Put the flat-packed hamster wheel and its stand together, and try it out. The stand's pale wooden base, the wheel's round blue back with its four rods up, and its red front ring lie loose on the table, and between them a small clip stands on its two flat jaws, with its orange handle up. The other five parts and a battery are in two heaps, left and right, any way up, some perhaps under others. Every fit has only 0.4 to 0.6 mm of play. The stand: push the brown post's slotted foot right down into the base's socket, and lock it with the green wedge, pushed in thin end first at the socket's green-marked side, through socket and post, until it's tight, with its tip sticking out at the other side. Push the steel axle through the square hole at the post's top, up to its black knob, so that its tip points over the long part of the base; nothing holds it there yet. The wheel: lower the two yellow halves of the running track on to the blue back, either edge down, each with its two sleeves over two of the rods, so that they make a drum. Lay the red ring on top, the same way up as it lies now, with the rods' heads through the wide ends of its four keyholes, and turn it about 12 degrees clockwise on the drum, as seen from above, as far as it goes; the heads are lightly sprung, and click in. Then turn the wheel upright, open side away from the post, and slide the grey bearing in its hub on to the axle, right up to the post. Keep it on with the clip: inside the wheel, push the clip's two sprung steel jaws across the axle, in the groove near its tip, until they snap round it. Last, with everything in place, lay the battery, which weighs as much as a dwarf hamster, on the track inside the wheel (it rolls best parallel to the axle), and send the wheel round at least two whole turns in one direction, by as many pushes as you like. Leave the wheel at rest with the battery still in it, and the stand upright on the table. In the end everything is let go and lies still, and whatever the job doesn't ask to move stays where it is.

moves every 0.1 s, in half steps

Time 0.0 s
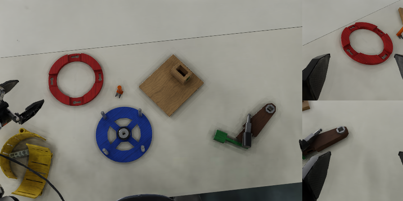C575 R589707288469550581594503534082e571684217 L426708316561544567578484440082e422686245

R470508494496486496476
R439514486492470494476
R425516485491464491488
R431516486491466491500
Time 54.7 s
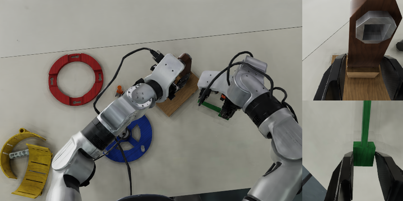C575 R541721304489597477541525588024e556662275 L516713331561551561570502428039e456688270

R502526502500494496490 L498506498
R502530502500496496490 L500506498
R506528500 L500506498
R508520500 L498506498
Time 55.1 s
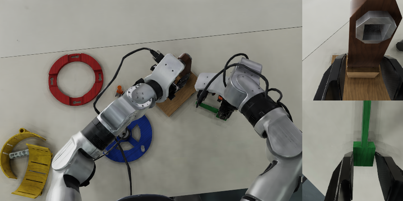C575 R540725304490597477540525588024e555664275 L516713331561551561570502428039e456688270

R506514500 L498506498
R504508500 L500506498
R504506498 L500506498
R504506498500498498516 L498506498
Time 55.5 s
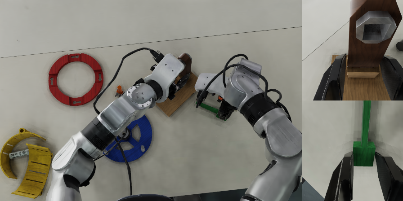C575 R540726305491597477540525588024e555665275 L516713331561551561570502428039e456688270

R504504498500498498516 L498506498
R504502500500500498512 L500506498
L500506498
L498506498
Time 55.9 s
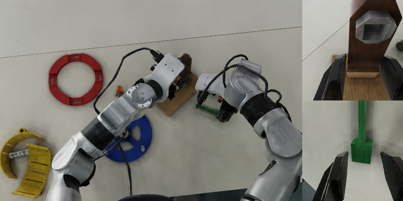C575 R541727305491597477540524588038e555665275 L516713331561551561570502428039e456688270

L498506498
L500506498
L500506498
L498506498
L498506498
L500506498
L500506498
L498506498
L498506498
L500506498
L500506498
L498506498
L498506498
L500506498
L500506498
R502470504502498504500 L498506498
R504440506502498508500 L498506498
R506444504506498528500 L500506498
R506468496509498547500 L500506498
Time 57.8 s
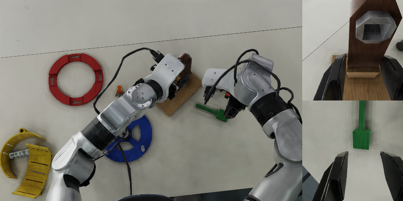C575 R543720305483596479538526589038e558662273 L516713331561551561570502428039e456688270

R500486492512498561510 L500506498
R494488496516496565510 L498506498
R494490500522500563505 L498506498
R496488502528502564500 L500506498
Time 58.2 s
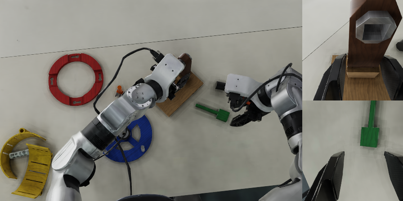C575 R545721301451586484528533590047e567665264 L516713331561551561570502428039e456688270

R500486504537508558500 L500506498
R502484508545514553500 L498506498
R504480508551522543500 L498506498
R503480510556526539500 L500506498
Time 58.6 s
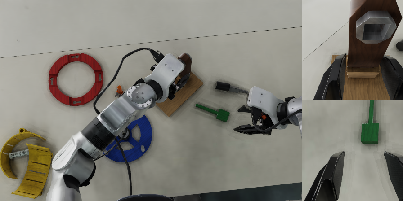C575 R548722299429570508531521593047e572669255 L516713331561551561570502428039e456688270

R499476512552524533500 L500506498
R499478514546522529500 L498506498
R503476514537518520500 L498506498
R505480512527514516500 L500506498
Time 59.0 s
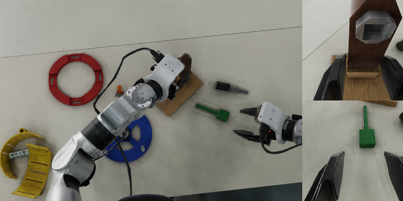C575 R548721299422554530539505592047e575671248 L516713331561551561570502428039e456688270

R503482510517510509500 L500506498
R504488508510506505500 L498506498
R504490506504504502500 L498506498
R504492504 L500506498
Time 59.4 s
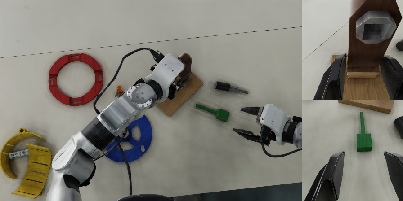C575 R548720300421551534541501591047e575671247 L516713331561551561570502428039e456688270

R504492504 L500506498
R504492504 L498506498
R504494502 L498506498
R502498500 L500506498
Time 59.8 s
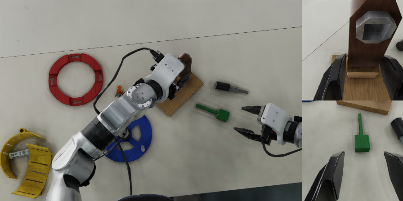C575 R548720301421550536542501591047e575671247 L516713331561551561570502428039e456688270

R502498500 L500506498
L498506498
L498506498
L500506498
L500506498
R486514505500498500500 L498506498
R469528512500494500500 L498506498
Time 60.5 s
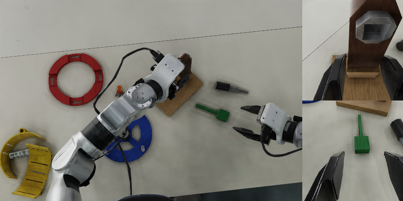C575 R546720301420549536541501591047e575672247 L516713331561551561570502428039e456688270

R465534514500492498500 L500506498
R471536510498494496500 L500506498
R478532507 L498506498
R478528507 L498504498
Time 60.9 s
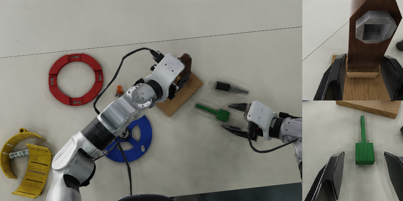C575 R541725303420549534539500592047e573676250 L516713331561551561570502428039e456688270

R484520503 L500506498
R488514501 L500506498
R494510500 L498506498
R494508500 L498506498
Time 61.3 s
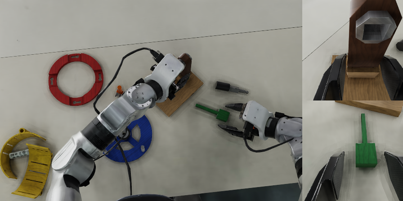C575 R540727304420550534539500592047e572678251 L516713331561551561570502428039e456688270

R494506500500498500460 L500506498
R494504500500498500460 L500506498
R494502500500496500467 L498506498
R494502500498496500477 L498506498
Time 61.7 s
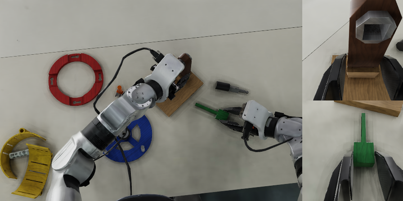C575 R540727304420549534539500592024e572678251 L516713331561551561570502428039e456688270

R496502498498498498477 L500506498
R498504498498500500477 L500506498
R498504498 L498506498
L498506498
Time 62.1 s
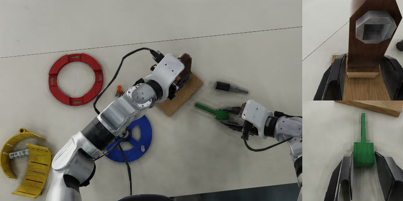C575 R539727304420550534539500592024e572678251 L516713331561551561570502428039e456688270

R498502498 L500506498
L500506498
L498506498
L498506498
L500506498
L500506498
L498506498
L498506498
L500506498
L500506498
L498506498
R500490500 L498506498
R498478500500502500490 L500506498
R498468500 L500506498
R496458504504504502490 L498506498
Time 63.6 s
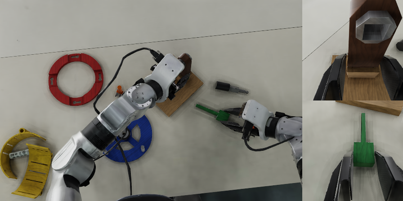C575 R540725303421552533540502592024e573675250 L516713331561551561570502428039e456688270

R485460513508524506490 L498506498
R475464518507542510490 L500506498
R465474520507552512490 L500506498
R460480524507554512490 L498506498
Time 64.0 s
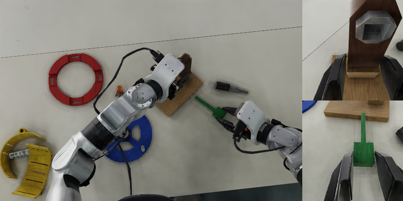C575 R537723305431550552561503579024e575670246 L516713331561551561570502428039e456688270

R469484522507546508490 L498506498
R477486519506536504490 L500506498
R483488515504530500490 L500506498
R483488513502530500490 L498506498
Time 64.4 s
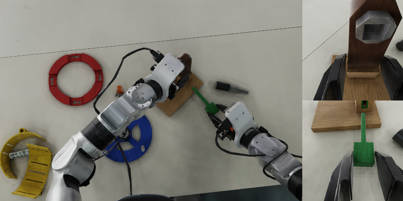C575 R533723307445549568578502563024e576670245 L516713331561551561570502428039e456688270

R481490511502528500490 L498506498
R479490511502528500490 L500506498
R479488513502524500490 L500506498
R481486511502522500490 L500506498
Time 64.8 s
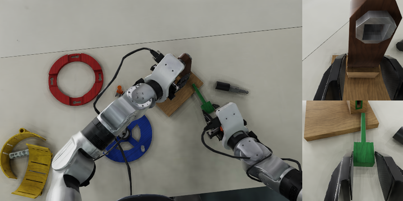C575 R531723308458551575587500549024e575671246 L516713331561551561570502428039e456688270

R485486509502516500490 L498506498
R487486509504512502490 L498506498
R492486507504506502490e498510496 L500506498
R492484507504502504490 L500506498
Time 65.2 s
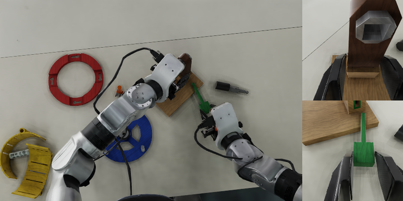C575 R530724308463552577590500543024e575673247 L516713331561551561570502428039e456688270

R494482508506500502490 L498506498
R493482510506500502490 L498506498
R494482508506500504490 L500506498
R496484508506500504490 L500506498
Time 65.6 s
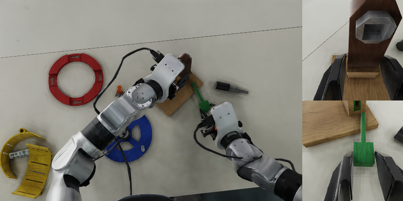C575 R529723309463551578590500543024e575673246 L516713331561551561570502428039e456688270

R498488506 L498506498
R500494502 L498506498
L500506498
L500506498
L500506498
L498506498
L498506498
R496498504500496498490 L498514498
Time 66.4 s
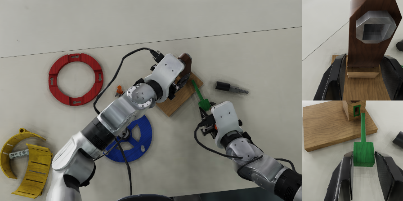C575 R529722309463550578591501543024e575673246 L516713331561551561570502428039e456688270

R490494507500494498490 L498522498502502502490
R487494509500494498490 L498520498
R489498511 L496518496
R492500507 L496516496
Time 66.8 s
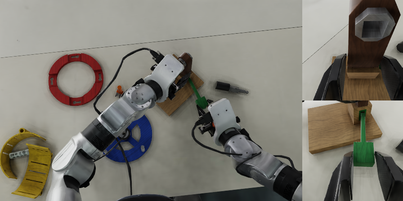C575 R527721311461550577589499545024e574673247 L517713332562548562569503428039e456689270

R498502506 L496516496
R496500502 L494516496
R494500500 L496516496
R492500498 L496516496
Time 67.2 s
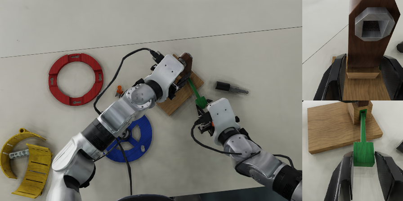C575 R527721311461550577589499545024e574674248 L517713332562548562569503428039e456689270

R490498495 L494516496
R490500495 L494516496
R488500493 L494516496
R492502498500492502490 L494516496
